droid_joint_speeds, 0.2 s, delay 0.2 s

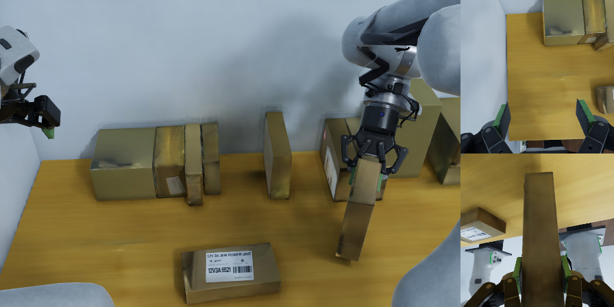R joints 0 16 -4 -115 14 89 13, 406 -274 177, -62 27 -73, -39 -92 -2, 49. L joints 6 -62 6 -161 1 126 10, 350 367 381, 46 0 -89, 2 -100 1, 88. Camera -330 53 892, 77 -4 -64, -6 -100 0

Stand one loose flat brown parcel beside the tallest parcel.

[0.17, -0.30, 0.17, -0.29, -0.01, 0.44, 0.12, 0.90, 0.00, 0.00, 0.00, 0.00, 0.00, 0.00, 0.00, 0.00]
